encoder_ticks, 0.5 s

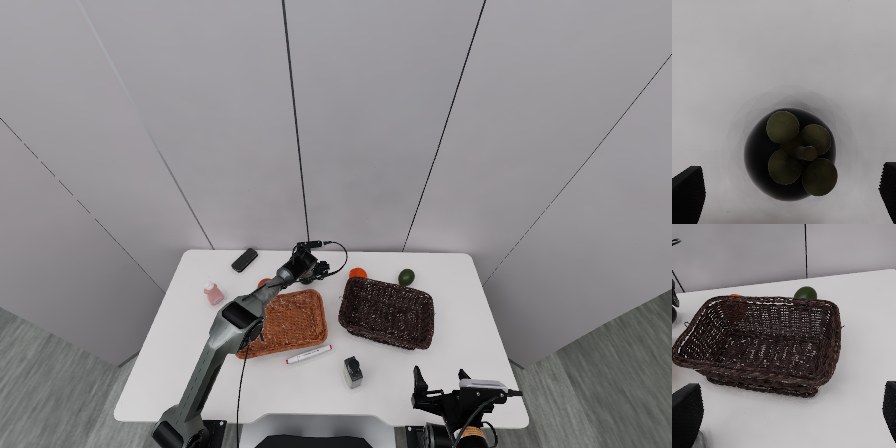R joints -7 -2 -28 7 59 -1, 116 -289 282, 89 3 -46, -2 -100 -9, 100. L joints -32 143 -121 15 58 -48, 503 61 74, 35 6 -93, 16 -99 0, 100. Camera -64 -50 1000, 66 0 -75, 1 -100 1
1965,2031,1731,2133,2723,2042,100,1688,3673,666,2223,2710,1506,100

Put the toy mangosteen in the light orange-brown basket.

1965,2031,1731,2133,2723,2042,100,1694,3716,661,2228,2671,1499,100
